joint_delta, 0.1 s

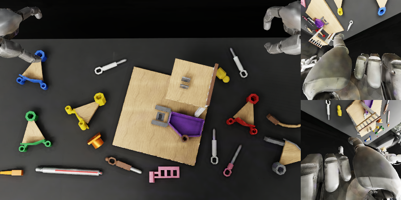R joints 119 -52 -32 82 -70 12 0, 563 -234 307, 1 25 -97, -100 6 0, 33, tips -50 -74 197, -47 -116 197, -26 -77 96, -8 -80 90, 10 -86 79. L joints 122 -56 -45 73 -71 8 10, 566 331 251, 3 -26 -97, 99 11 0, 97, tips -61 43 195, -64 156 195, -25 79 99, -6 81 93, 14 87 84. Camera 260 33 1030, 20 0 -98, 2 -100 0

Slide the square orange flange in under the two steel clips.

R465529530547450494467498
